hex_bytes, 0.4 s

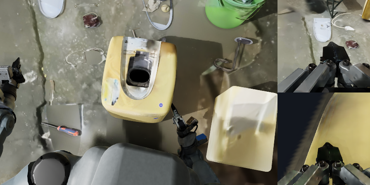R 148 1164 195, -39 -44 81, -19 90 39, 0. L -483 1009 353, -3 42 91, 100 0 3, 0. Camera 1443, 0 98 21, 100 0 0

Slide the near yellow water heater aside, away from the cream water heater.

7717F57F3844779829FFF800800800800800800FFF
